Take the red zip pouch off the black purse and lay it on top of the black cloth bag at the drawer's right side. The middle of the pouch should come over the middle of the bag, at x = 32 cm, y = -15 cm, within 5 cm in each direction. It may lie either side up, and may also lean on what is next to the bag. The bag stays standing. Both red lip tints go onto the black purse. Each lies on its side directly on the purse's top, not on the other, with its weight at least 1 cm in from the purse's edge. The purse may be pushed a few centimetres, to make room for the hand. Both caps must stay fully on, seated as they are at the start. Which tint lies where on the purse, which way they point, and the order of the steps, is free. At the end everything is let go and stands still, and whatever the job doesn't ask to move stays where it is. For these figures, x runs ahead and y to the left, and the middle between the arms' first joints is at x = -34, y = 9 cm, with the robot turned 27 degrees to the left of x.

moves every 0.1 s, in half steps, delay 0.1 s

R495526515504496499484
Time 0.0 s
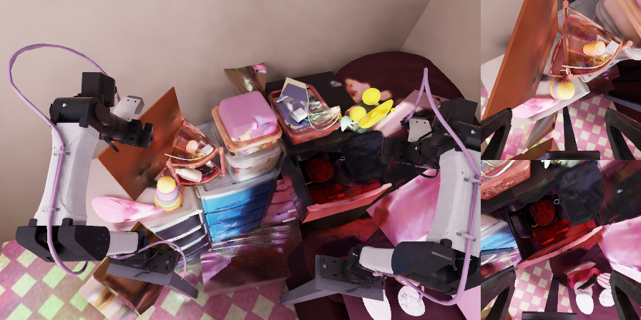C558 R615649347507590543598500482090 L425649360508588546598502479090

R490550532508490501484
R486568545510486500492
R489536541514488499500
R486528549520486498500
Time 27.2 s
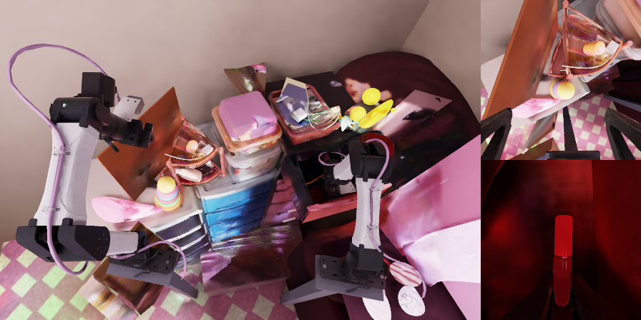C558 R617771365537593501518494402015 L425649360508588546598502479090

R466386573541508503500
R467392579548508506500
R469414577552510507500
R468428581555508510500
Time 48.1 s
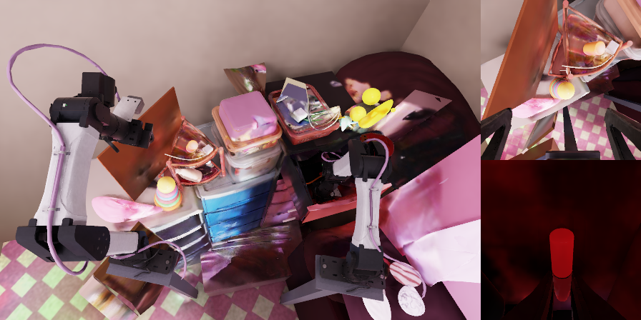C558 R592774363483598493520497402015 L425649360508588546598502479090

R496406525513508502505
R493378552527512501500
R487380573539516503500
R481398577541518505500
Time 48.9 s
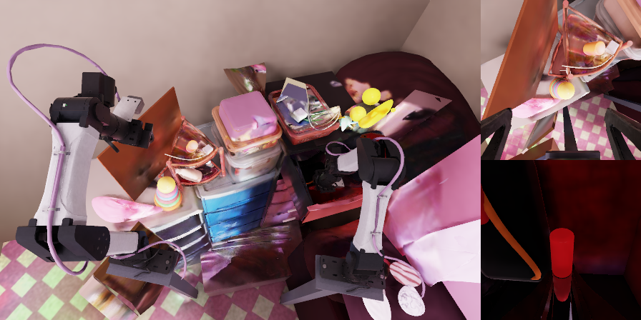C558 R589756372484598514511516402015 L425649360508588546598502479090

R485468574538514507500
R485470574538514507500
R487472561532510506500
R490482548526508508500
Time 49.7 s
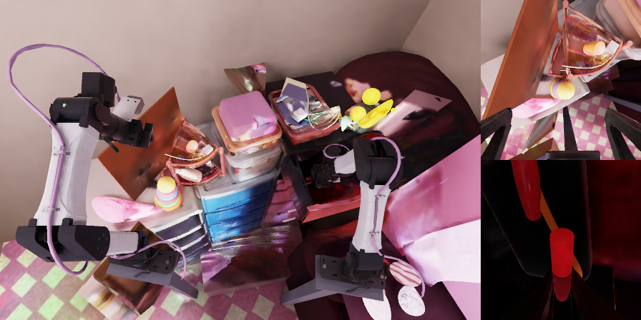C558 R587754383483593533504534406015 L425649360508588546598502479090

R492504522513504506500
R492498522511504506500
R493492519511502506500
R493490519511502506500
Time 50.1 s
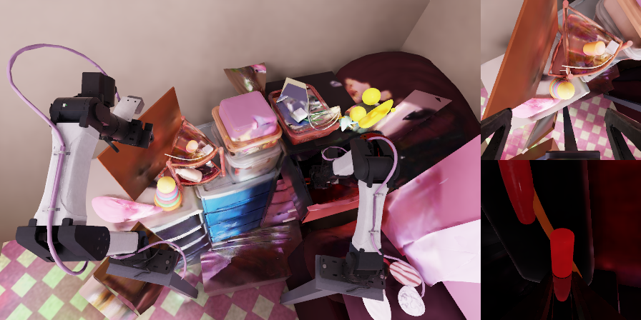C558 R586757383483592534502535406015 L425649360508588546598502479090

R495490517511502504500
R495490515509502504500
R494492513509502504500
R494492513507502505500
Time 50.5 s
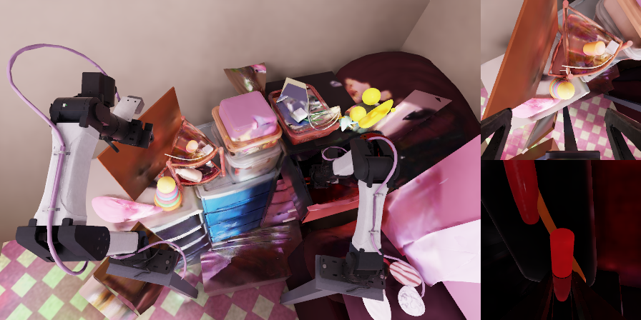C558 R586757384483592535502536407015 L425649360508588546598502479090

R494492513507502505500
R494492513507502505500
R494492513507502505500
R494492513507502505500
R494492511507502505500
R496492511507500503500
R497496505
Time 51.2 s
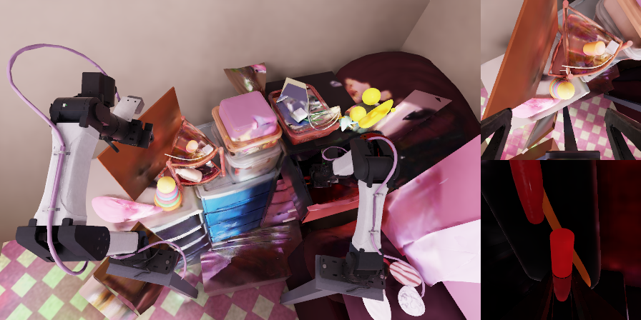C558 R586756385483591537501538407015 L425649360508588546598502479090

R498496502
hold
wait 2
R500504498
R500510498
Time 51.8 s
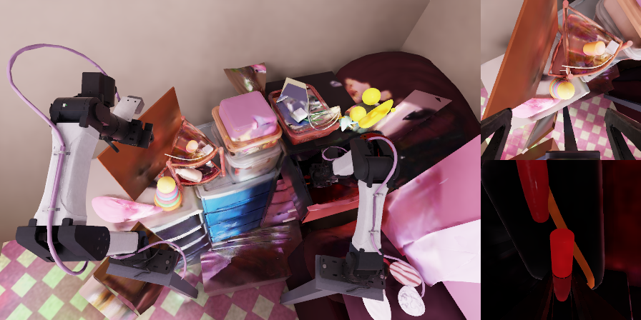C558 R586756386482591538500539408015 L425649360508588546598502479090

R500510498500500500514
R500510498500500500513
R500506498500500500508
hold
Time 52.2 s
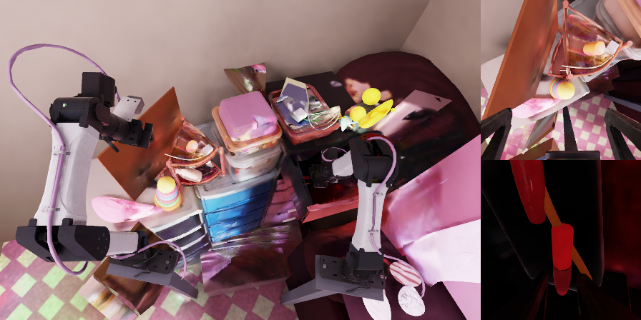C558 R586757386482591539500539408027 L425649360508588546598502479090

R500504498
R502504498
R503480491
R505454485
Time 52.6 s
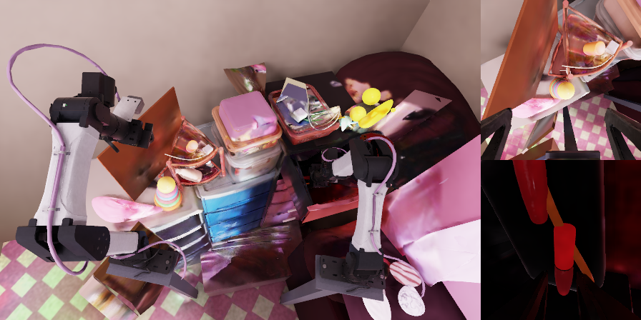C558 R586757386482590539501540408027 L425649360508588546598502479090

R518424474497500496500
R527396471499498492500
R543378470501496484500
R554378460498494476500
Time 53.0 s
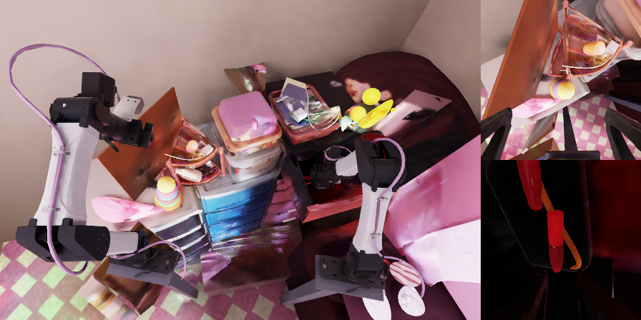C558 R586748381482591537501538407027 L425649360508588546598502479090

R565386446493494471500
R568394435490492467500
R553430446489494474500
R535464459489496482500
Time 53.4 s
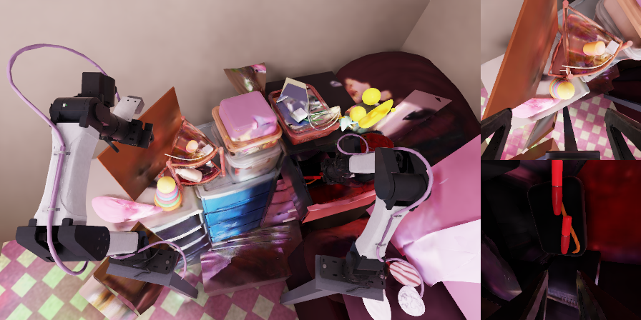C558 R593732377490592538507539408027 L425649360508588546598502479090

R522492474490498488500
R517496481492498491500
R514494489497500492500
R515492491499500494500
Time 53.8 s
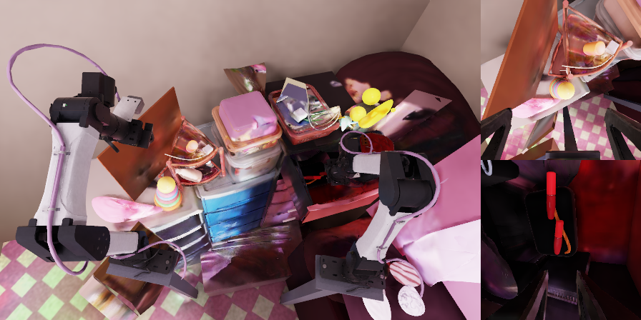C558 R595728373494594535510535407027 L425649360508588546598502479090

R513492494
R513492494
R513490496
R513490496
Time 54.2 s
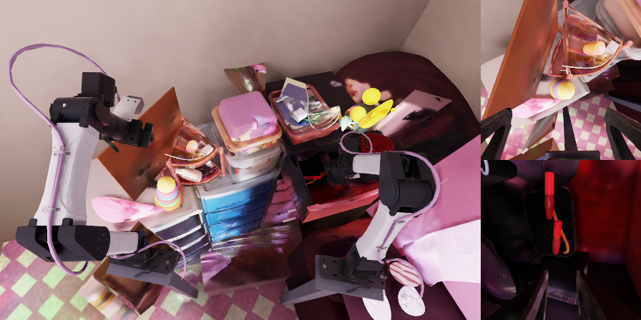C558 R596729373494594534511535407027 L425649360508588546598502479090

R513490496
R513490496
R513488496
R512488498
R508488499
R506488501
R506488501
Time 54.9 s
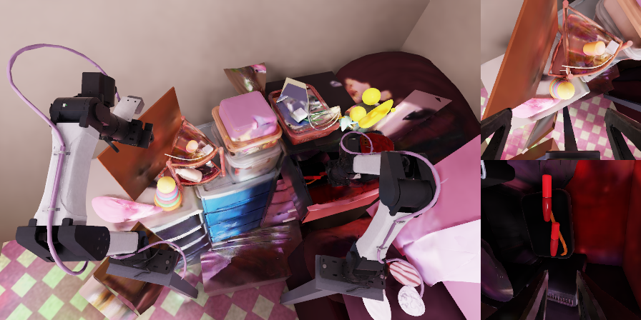C558 R596729372495594533511534406027 L425649360508588546598502479090

R506486501
R506486501
R505486503
R505486503
R504488501
R505486503
R505486503
R505486503
R505486503
R507486503
R505488503
R504492501
R502496502
R502496502
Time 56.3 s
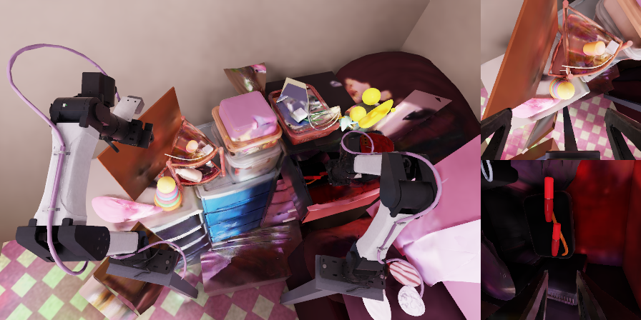C558 R597728372496594534511534407027 L425649360508588546598502479090

R502496502
R502496502
R502496502
R502496502
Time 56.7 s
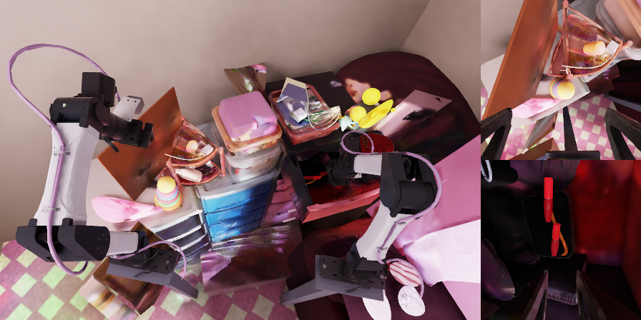C558 R597728372496594534511534407027 L425649360508588546598502479090

done
